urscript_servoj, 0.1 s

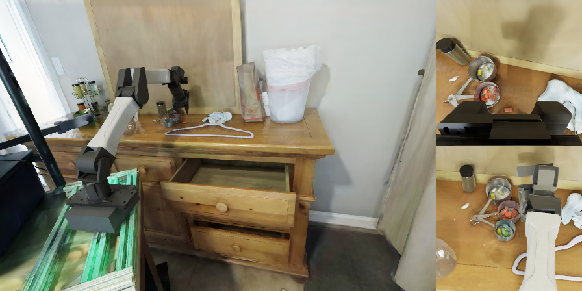R joints -7 149 141 -41 -9 -11, 621 -63 57, 66 7 -75, 12 -99 1, 33. Camera -425 -466 385, 88 20 -44, 17 -98 -10
servoj([-0.1295, 2.6044, 2.4529, -0.7105, -0.1547, -0.1978])
rq_move(142)

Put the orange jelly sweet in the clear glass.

servoj([-0.1301, 2.6048, 2.4475, -0.7016, -0.1589, -0.2027])
